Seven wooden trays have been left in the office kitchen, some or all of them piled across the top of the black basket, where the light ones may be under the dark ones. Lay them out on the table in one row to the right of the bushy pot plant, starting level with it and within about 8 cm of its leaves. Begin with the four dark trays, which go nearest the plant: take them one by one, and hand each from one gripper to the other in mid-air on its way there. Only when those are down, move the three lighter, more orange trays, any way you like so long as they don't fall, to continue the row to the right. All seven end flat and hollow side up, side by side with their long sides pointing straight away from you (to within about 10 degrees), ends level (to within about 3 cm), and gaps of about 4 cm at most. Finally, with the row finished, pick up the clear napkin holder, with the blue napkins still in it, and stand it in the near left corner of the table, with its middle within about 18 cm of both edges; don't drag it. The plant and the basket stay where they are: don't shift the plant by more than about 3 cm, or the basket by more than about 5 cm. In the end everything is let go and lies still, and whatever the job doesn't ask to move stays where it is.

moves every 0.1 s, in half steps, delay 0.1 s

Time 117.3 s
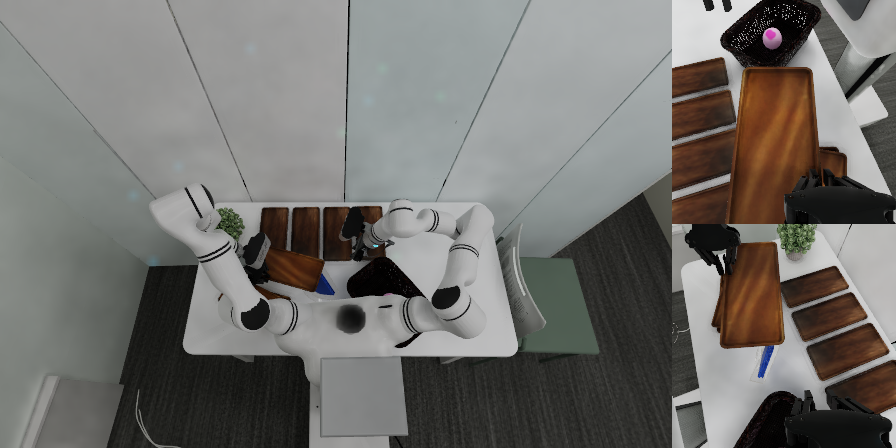C563 R510764359467594511532500595018e584707353 L441774341533594490472500404006e427646335

L541498520
L556496527
L567496532500504500495
L540498522
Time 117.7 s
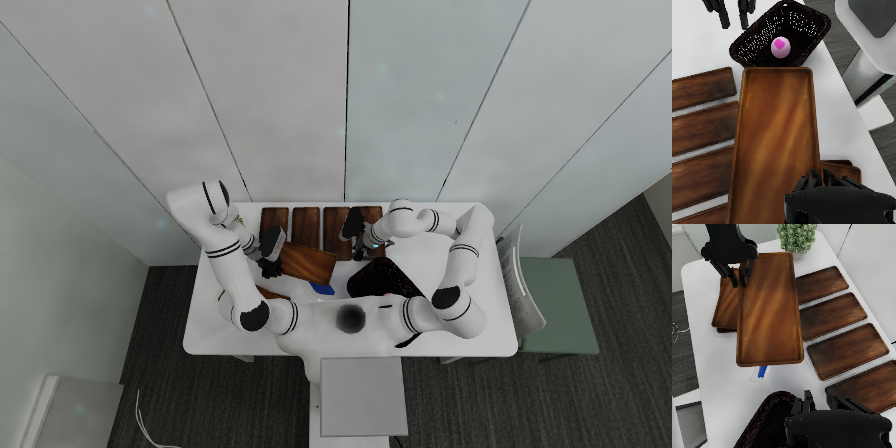C563 R510764359467594511532500595018e584707353 L452774346533594490472500404006e434646338

L543498521
L556496527
L567494534
L543498521
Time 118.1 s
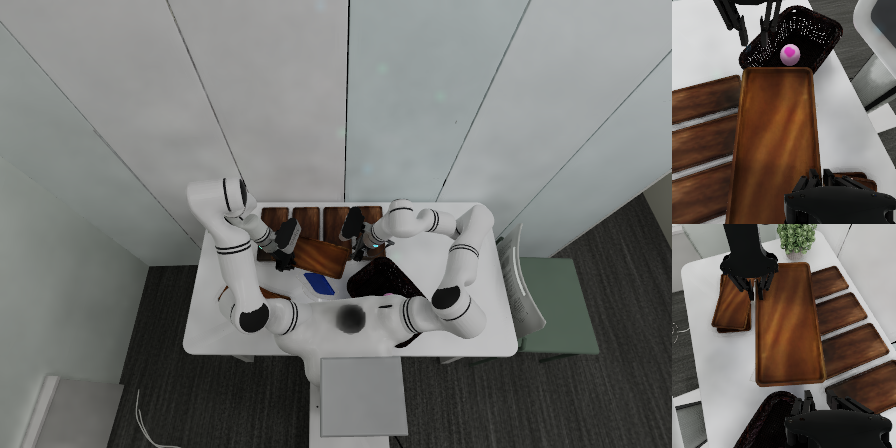C563 R510764359467594511532500595018e584707353 L462773352532594490471500404006e443646340

L543498519500506500495
L556496525
L569494530
L544498517
